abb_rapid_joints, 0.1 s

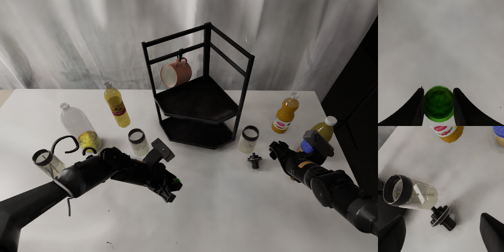R joints 11 76 -34 -9 6 56, 343 -252 139, 72 8 -69, -42 -75 -51, 76. L joints -24 84 -44 -54 39 64, 252 70 132, 16 -61 -78, -77 -57 29, 31. Camera 2 1 717, 62 5 -79, 5 -100 -3
T_ROB_R: MoveAbsJ [10.9,75.7,-33.9,-8.6,5.5,56.4], vmax, fine, tool0;
T_ROB_R: g_MoveTo 75.5;
T_ROB_L: MoveAbsJ [-24.3,84.4,-44.0,-54.3,39.5,64.4], vmax, fine, tool0;
T_ROB_L: g_MoveTo 30.8;

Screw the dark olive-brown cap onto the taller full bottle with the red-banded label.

T_ROB_R: MoveAbsJ [14.4,73.6,-40.3,11.4,18.3,49.6], vmax, fine, tool0;
T_ROB_R: g_MoveTo 70.5;
T_ROB_L: MoveAbsJ [-21.8,82.0,-44.4,-59.1,42.7,61.8], vmax, fine, tool0;
T_ROB_L: g_MoveTo 26.6;
